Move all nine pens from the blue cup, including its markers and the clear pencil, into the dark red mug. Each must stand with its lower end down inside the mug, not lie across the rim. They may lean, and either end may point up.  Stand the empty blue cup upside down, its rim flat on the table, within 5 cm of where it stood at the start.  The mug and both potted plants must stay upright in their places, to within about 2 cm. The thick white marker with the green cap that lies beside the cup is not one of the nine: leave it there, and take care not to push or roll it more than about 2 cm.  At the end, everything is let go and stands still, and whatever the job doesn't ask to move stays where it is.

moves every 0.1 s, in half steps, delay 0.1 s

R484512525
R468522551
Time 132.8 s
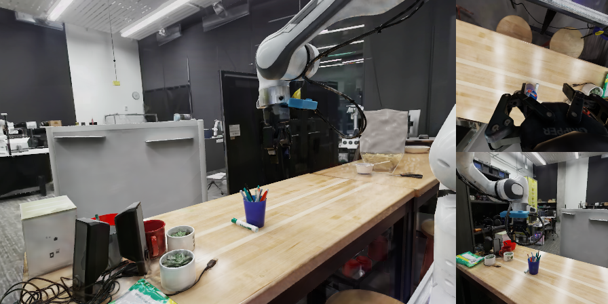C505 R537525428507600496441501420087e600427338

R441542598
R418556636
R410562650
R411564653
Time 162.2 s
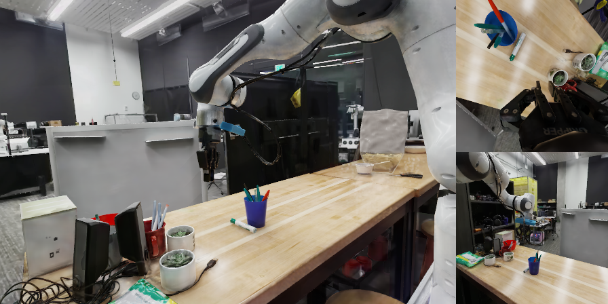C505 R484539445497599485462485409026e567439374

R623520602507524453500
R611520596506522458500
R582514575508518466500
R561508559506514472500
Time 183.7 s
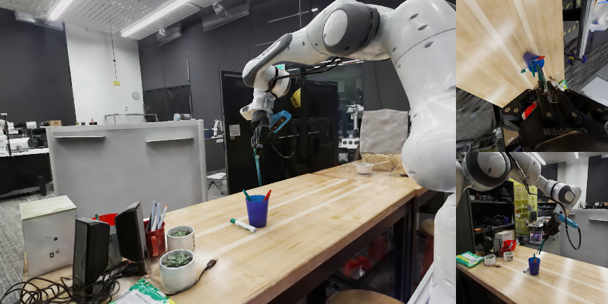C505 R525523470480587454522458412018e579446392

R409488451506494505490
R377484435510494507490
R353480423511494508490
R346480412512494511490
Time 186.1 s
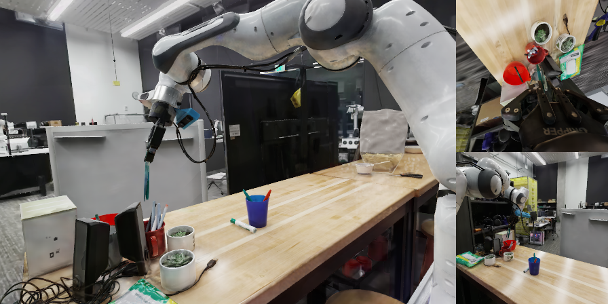C505 R439518425474590465544479413018e555450381

R494504501
hold
hold
hold
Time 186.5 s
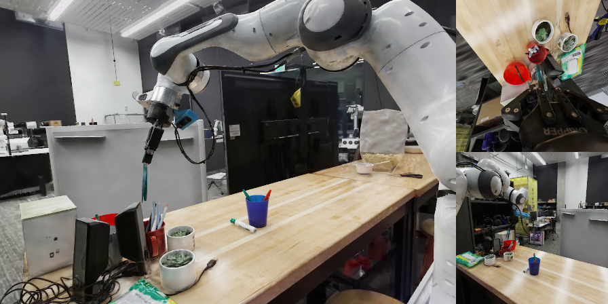C505 R438519425474590466544479413018e554450381

hold
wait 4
R505524496502504497490
R509550494504508491490
R506584485503508492490
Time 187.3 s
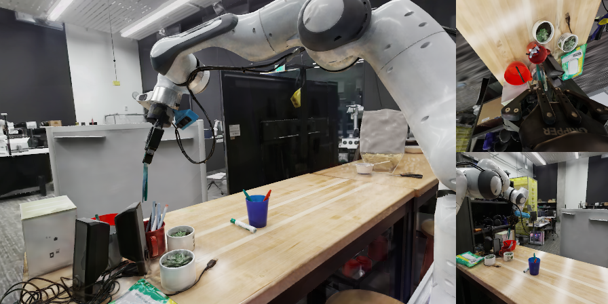C505 R438520426474591467543480412018e554450381

R504610474502504494490
R504622468
R505622469
R508606471
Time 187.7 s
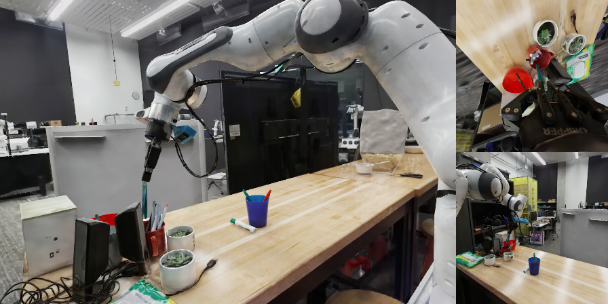C505 R437534423476592468540479411018e552452381

R509590474
R511572478
R511560481
R511538485
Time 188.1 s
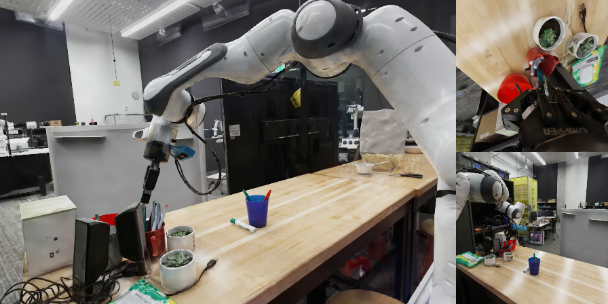C505 R436548420476592468538478410018e550454382

R511522491
R510508493
R512504494
R512504494502496501514
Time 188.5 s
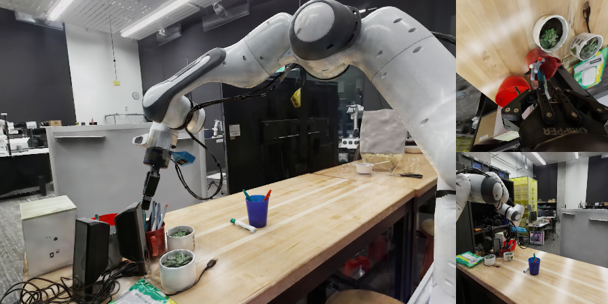C505 R436551419477592468538479410018e550454382

R512506494502496501511
R512504494502496501511
R511502495
R513470502
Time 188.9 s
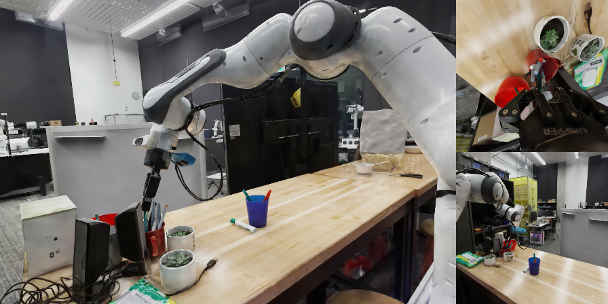C505 R436552419477592468539479410029e550454382

R515442511
R557428534503506492500
R600424556505512484500
R642448574509518474500
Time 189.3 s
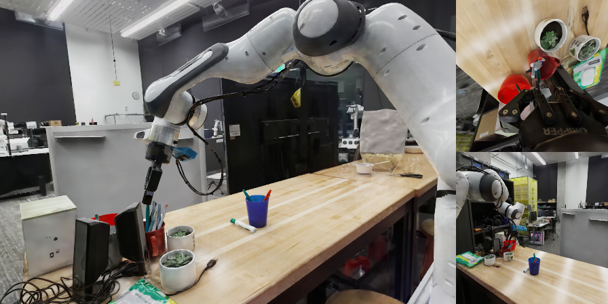C505 R438546422476593470539481410029e552452381

R667474577510524465500
R677496570513528462500
R679506564513530462500
R677510560514532463500
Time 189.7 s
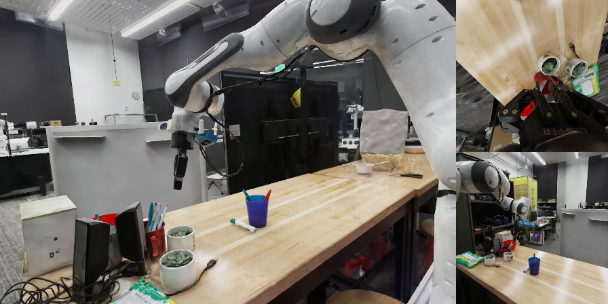C505 R460542436487597479527483405029e559446378

R677510560516532465500
R674512560518532466500
R672514559518532469500
R654514553518528471500
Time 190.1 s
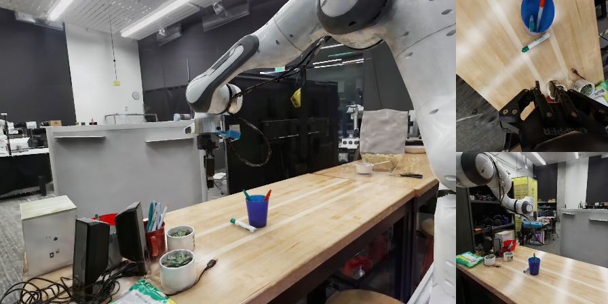C505 R485545449502599489511489401029e565441376

R636516547518526476500
R601514534515522483500
R575510523511518488500
R543504509508512493500
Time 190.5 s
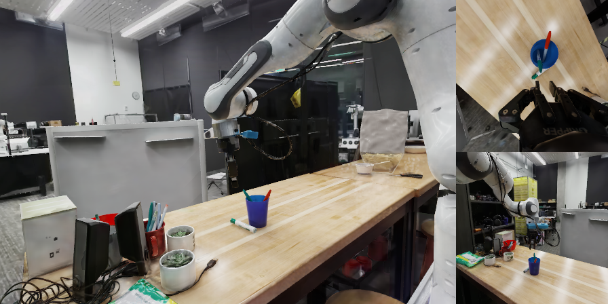C505 R505548457513599496499496400029e569439375

R523498502505508496500
R510496497504506498500
R507496498504506498500
R507496498504506498500
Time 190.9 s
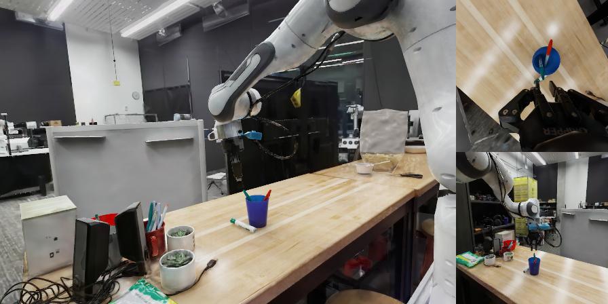C505 R508549458515599497497498400029e570439374

R505496496503506500500
R504496495
R502496497
hold
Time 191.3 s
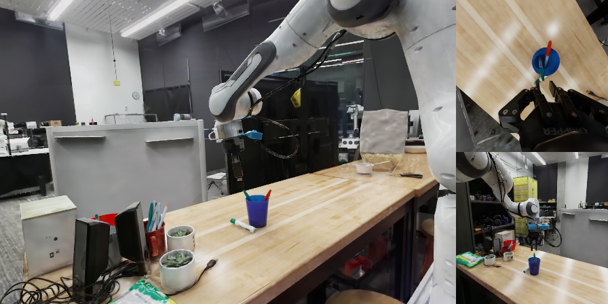C505 R509548458515599498495499400029e570438374

hold
hold
hold
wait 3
R513508499503510500500
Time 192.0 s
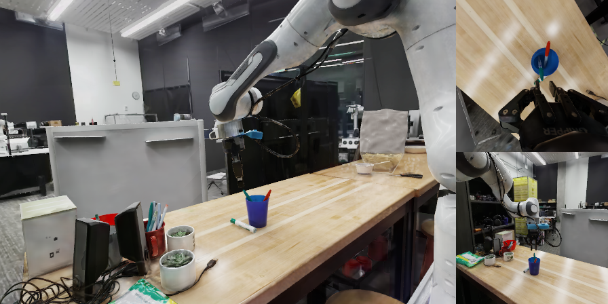C505 R509548458515599498494499400029e570438373

R525514496507520500500
R526532494506516502500
R525542493504510501500
R519546494
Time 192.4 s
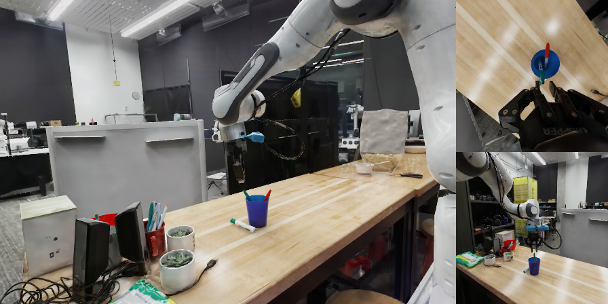C505 R511551458514599500488501401029e571437373

R515544496
R508530499
R505518504
R502510507
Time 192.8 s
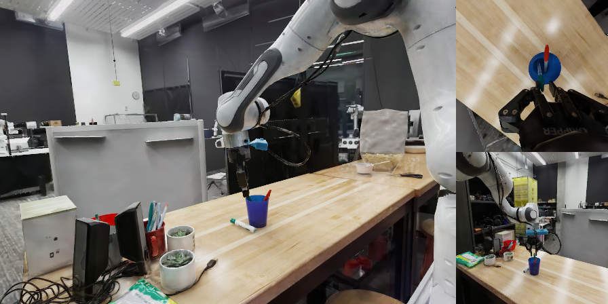C505 R513556456514599500487502401029e571437373

R501506508
R501506508
R498506506
R496504505500500500471
